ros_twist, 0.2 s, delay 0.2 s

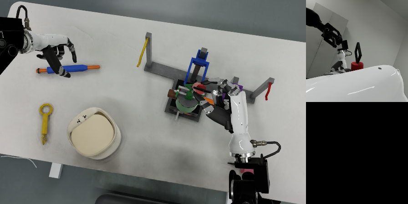R 389 -90 350, 24 92 32, 86 -35 37, 21, tips -42 132 183, -42 174 195, -48 131 147, -67 136 137, -87 143 130. L 444 248 194, -34 -53 -78, 91 1 -41, 50, tips 17 101 196, 16 181 199, 28 130 154, 49 134 149, 71 139 144. Camera 182 -23 967, 25 4 -97, 16 -99 0

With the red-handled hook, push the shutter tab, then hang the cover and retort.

right_twist: {linear: {x: 0.038, y: -0.004, z: -0.026}, angular: {x: 0.00, y: 0.00, z: 0.00}}
right_gripper: {position: 0.000}
right_thumb: {thumb_x: 0.000, thumb_y: 0.000, thumb_z: 0.000}
right_index: {index_x: 0.000, index_y: 0.000, index_z: 0.000}
right_middle: {middle_x: 0.000, middle_y: 0.000, middle_z: 0.000}
right_ring: {ring_x: 0.000, ring_y: 0.000, ring_z: 0.000}
right_little: {little_x: 0.000, little_y: 0.000, little_z: 0.000}
left_twist: {linear: {x: 0.000, y: 0.000, z: 0.000}, angular: {x: 0.00, y: 0.00, z: 0.00}}
left_gripper: {position: 0.056}
left_thumb: {thumb_x: 0.000, thumb_y: 0.000, thumb_z: 0.000}
left_index: {index_x: 0.000, index_y: 0.000, index_z: 0.000}
left_middle: {middle_x: 0.000, middle_y: 0.000, middle_z: 0.000}
left_ring: {ring_x: 0.000, ring_y: 0.000, ring_z: 0.000}
left_little: {little_x: 0.000, little_y: 0.000, little_z: 0.000}
